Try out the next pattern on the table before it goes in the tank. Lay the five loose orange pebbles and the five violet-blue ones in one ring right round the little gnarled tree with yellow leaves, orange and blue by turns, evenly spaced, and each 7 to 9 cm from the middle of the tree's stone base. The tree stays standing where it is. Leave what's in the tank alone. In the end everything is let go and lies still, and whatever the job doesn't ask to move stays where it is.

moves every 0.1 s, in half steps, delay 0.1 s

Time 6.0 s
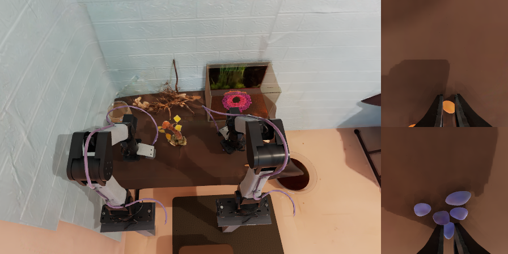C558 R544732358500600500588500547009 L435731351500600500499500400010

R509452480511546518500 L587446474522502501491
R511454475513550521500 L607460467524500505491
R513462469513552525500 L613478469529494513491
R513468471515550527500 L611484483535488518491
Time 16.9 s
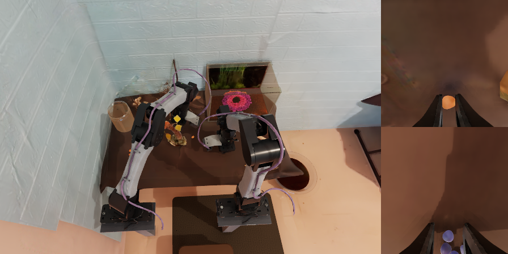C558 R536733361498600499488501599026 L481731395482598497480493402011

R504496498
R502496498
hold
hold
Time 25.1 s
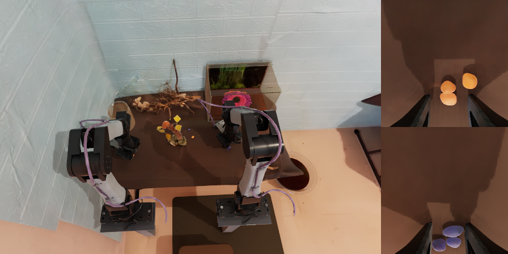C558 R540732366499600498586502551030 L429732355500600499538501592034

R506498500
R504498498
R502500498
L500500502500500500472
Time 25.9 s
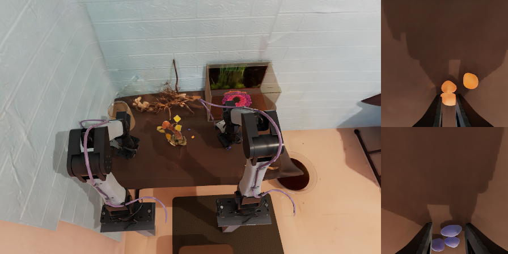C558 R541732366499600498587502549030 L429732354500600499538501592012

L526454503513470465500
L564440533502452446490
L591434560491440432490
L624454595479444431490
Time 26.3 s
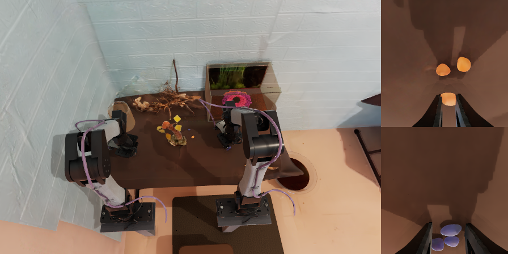C558 R541732366499600498587502549030 L434727357515599503526493596012

L643474604473450431490
L638498590476472445490
L620506579484486459490
L581512561495506476490
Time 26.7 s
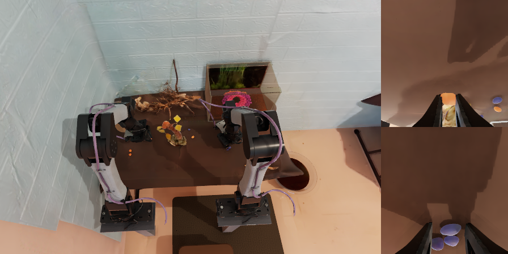C558 R541732366499600498587501549030 L452726373542591499507498600012

L556516550504522490490
L534514535504526498490
L523514521502526504490
L514508507500516508490
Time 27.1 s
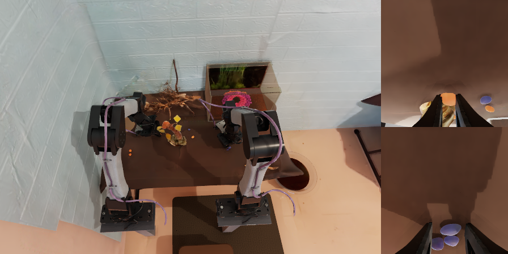C558 R541732366499600498587501549030 L461730381547588495515497599012

L510504500500508510490
L506500498498504508490
hold
hold
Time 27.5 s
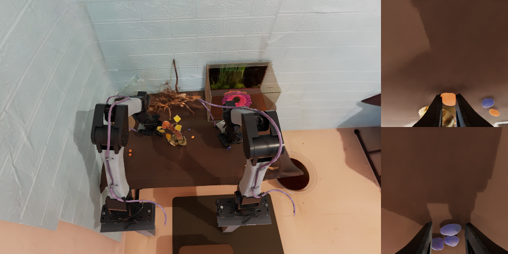C558 R541732366499600498587501549030 L462731382544590493521497598012

hold
L500496502
L502496502
hold
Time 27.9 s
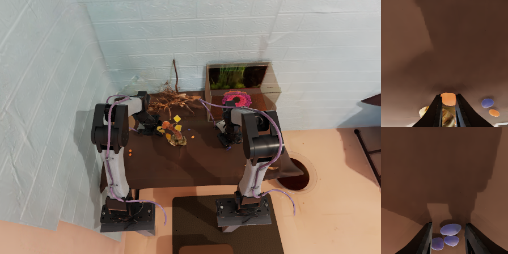C558 R541732366499600498587501549030 L462731382543590493521497598012

hold
hold
hold
hold
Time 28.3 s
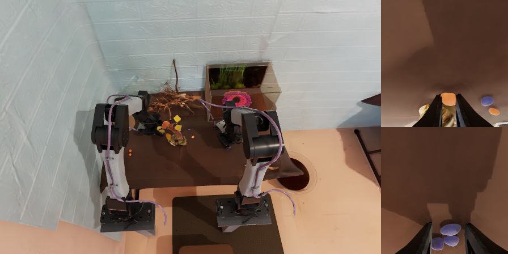C558 R541732366499600498587501549030 L463731382543590493522498598012

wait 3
R500498500500500500476 L500500500500500500524
R500498500500500500476 L500500502502500500524
R500498500500500500490 L487480489494498500518
R500498500500500500492 L475460477488496503500
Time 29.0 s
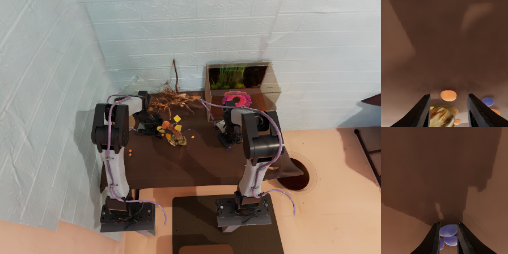C558 R541732366499600498587501549015 L463731382543590492521498598034

R492476510515492513492 L433442443505512518500
R485452519529486527492 L398430412525530533500
R450426538554478544490 L357438394546562550500
R414414558570472555490 L338454401559588563500
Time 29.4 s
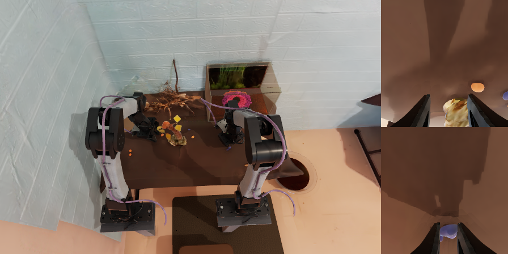C558 R541728367494600507586502551015 L454725372534594491528499596034

R372432560583472558490 L347496431551614566500
R344448559589476558490 L360524454539630566500
R329474537574484549490 L395536483524620551500
R333480531564494539490 L422534495516606535500
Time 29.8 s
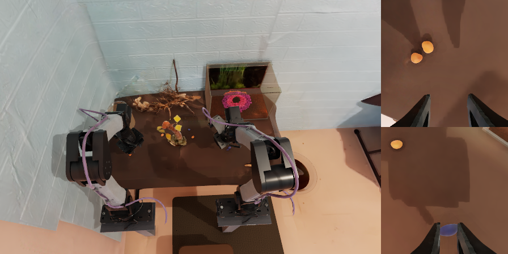C558 R525722369470588538579501562015 L434724357507600501570494571034

R361492522543506526490 L448524506509580518500
R390510513525518515490 L466522509504562504500
R436524509508522508490 L480526505498548502500
R466532505498524504490 L490526500498540502500
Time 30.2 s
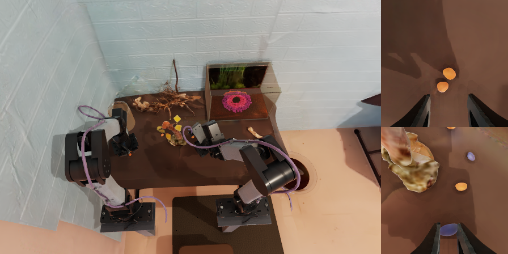C558 R503725366459578548575498566015 L427728356500600501592500540034

R488526509496518504490 L496520504500528502500
R494522508496510502490 L496516504500518500500
R490516506498504500490 L494512502500512500500
R488510507498502498490 L494506504502508500500
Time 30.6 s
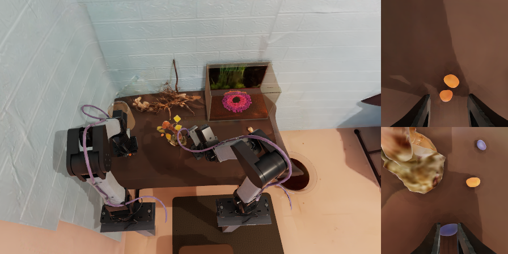C558 R502730365463580548580500561015 L426732355500600497596501529034

R488504509 L496500508506506500500
R488500511 L494498508506504500500
R489498515 L496498508506504500500
R487496515 L496498508506504500500
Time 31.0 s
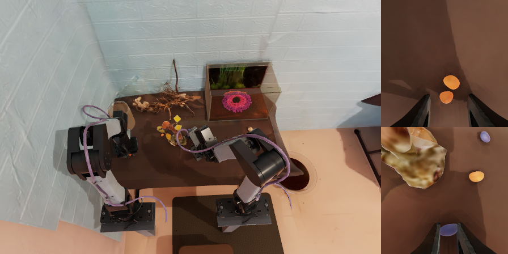C558 R502731364465581546580500560015 L426732355500600496596501527034

R487496515 L496498508
R489496513 L496498504
R494498506 L496498502
R496498504
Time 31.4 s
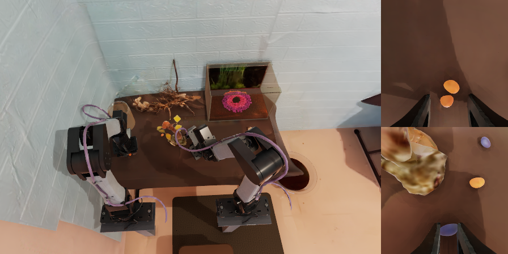C558 R501731365465581547580500560015 L426732356500600498597500525034

R496496504
R496496504
R498498504
hold
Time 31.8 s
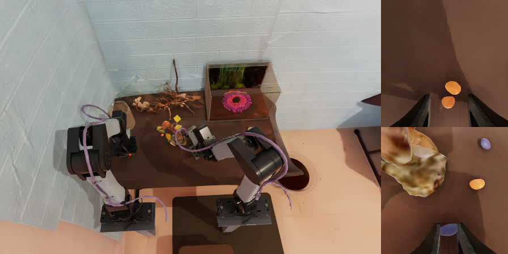C558 R501731365465581547580500560015 L426732356500600499597500525034

hold
hold
hold
hold
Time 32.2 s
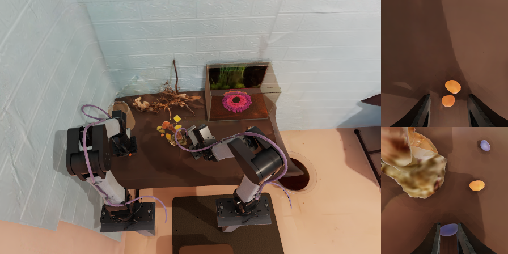C558 R500731366464581547580500560015 L426732356500600499597500525034

hold
R500500500500498500516 L500500498498500500472
R500500500500498500516 L500500498498500500472
R520486489486522499513 L500500498498500500488
R539470478474544497500
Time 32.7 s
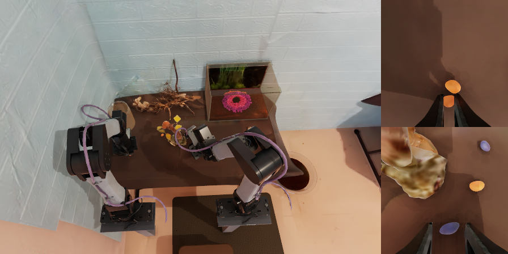C558 R501731366465581547580500559029 L426732356500600499597500525009

R589464478452574494500 L500476508516492505500
R629466474436594493500 L501450518532484509500
R671492471422612491500 L529416531569478515500
R694516453413618488500 L556394544597474520500
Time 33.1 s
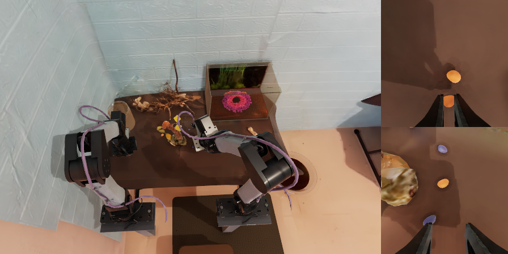C558 R510722369478587543595510529030 L426728355498600507596500529009

R676528440418620492500 L604412544619478519500
R647534436424620495500 L628432548633478514500
R603534437440602499500 L638468546620476501500
R574530447458586502500 L636476548608470487500
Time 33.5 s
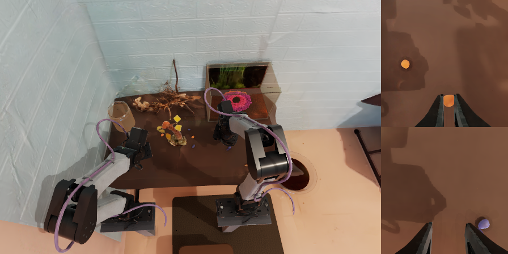C558 R536724369498598518593509464030 L445720355490582556597496523009

R544528456470564503500 L614484553581462470500
R525528467478552505500 L596498546556460458500
R511526474480538505500 L562504535536460450500
R505524478480530503500 L545506532522464449500
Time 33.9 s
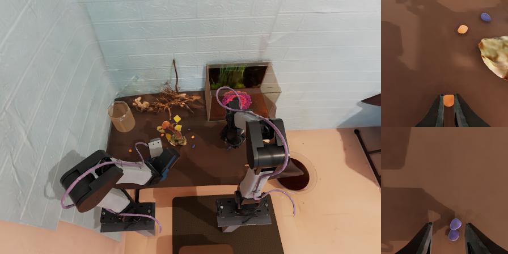C558 R543729366500600506577504436030 L462727356488565575595487527009

R501518484484518503500 L533504527514470453500
R501516484486508501500 L525506519508474460500
R503510478488504501500 L519504515503482470500
R503506478488504501500 L519504511501488478500
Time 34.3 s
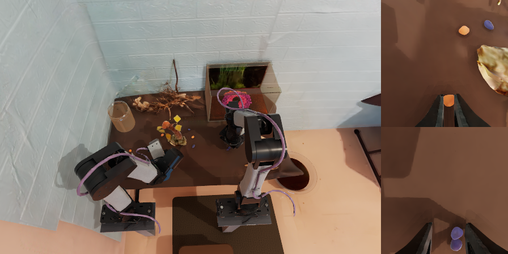C558 R543731366500600502571502430030 L465729358488565575587470540009

R503504480490502500500 L517502511501494486500
R503504480490502500500 L512502509502496492500
R503504478490502500500 L508500510502496494500
R503504478490502500500 L508498510502496496500
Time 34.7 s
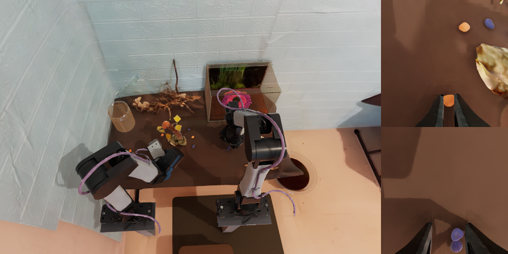C558 R543732366500600502571501430030 L466730358490566575584465542009

R503502480490502500500 L508498510
R501502482492502500500 L508498510
R499502488494502500500 L506498508
R500500494 L502498504
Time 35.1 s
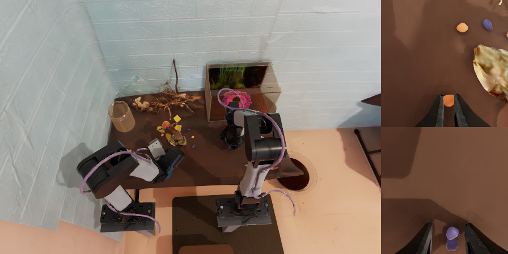C558 R543732365500600499571500429030 L467730359490566575583464543009

hold
hold
hold
hold
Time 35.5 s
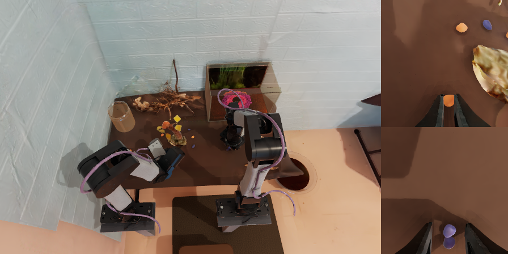C558 R543732364500600498570499429030 L467730359490566575582463543009

hold
R500500502502500500476 L500498502502500500522
R500500502502500500476 L500498502502500500522
R500500502500500500489 L487482487492496498514
R500498502 L473468469482492499500
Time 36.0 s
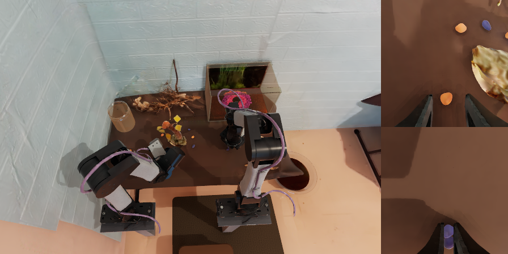C558 R543732364500600498570499429009 L467730359490566575582463543030

R494474504510490502500 L427462469460486490500
R488450505518480503500 L387472469437484481500
R450426502542466498500 L347504473409484478500
R414414494560456493500 L350530464389494473500
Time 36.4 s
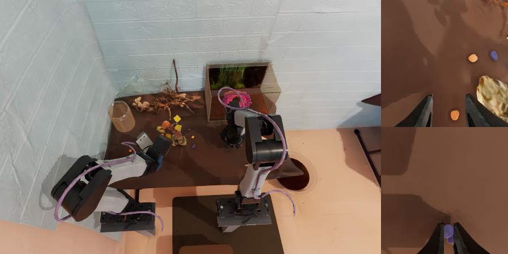C558 R543728365499600504572503431009 L453720361486575565570462560030

R369432480581450486500 L386544461387506469500
R351450486601452484500 L422544457394514463500
R348472493609464483500 L464540454423518467500
R346472509613474485500 L484530457447516474500
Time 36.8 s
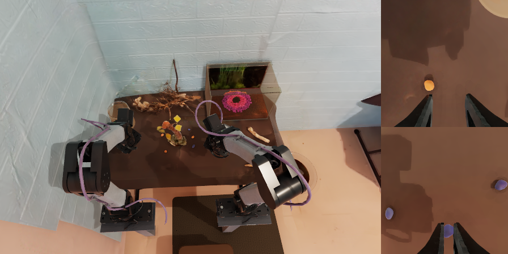C558 R521720357496592538592518465009 L427724364490597521557488581030

R345474521600488494500 L502526458467512481500
R345474521586496498500 L507524470479508487500
R367486520562504505500 L509522482483506489500
R379490521546506510500 L509520488484504491500
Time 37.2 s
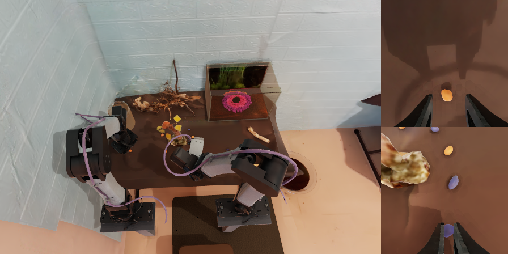C558 R496726352494573568599515493009 L425729361497600506560497580030

R415494524531510515500 L510518492486504493500
R445506518519510513500 L510514492488504493500
R470508511509510514500 L509508486490504492500
R482506509503510516500 L509504486492504492500
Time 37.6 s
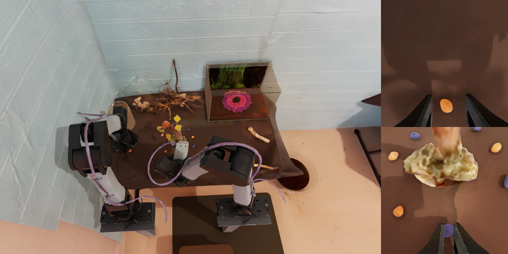C558 R483729354493565575598517494009 L425732362497600502560500580030

R486500507501508516500 L509500486494504494500
R488498507499506512500 L509500486494502494500
R488496505500504510500 L509500486494502494500
R488496505500502506500 L509500486494502494500
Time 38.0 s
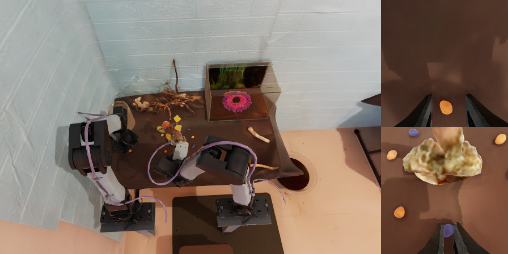C558 R481731354492566575597522491009 L425732362497600501560500580030

R494498504 L509500486494502494500
R496498502 L508500490496502494500
L506500494
L502500496
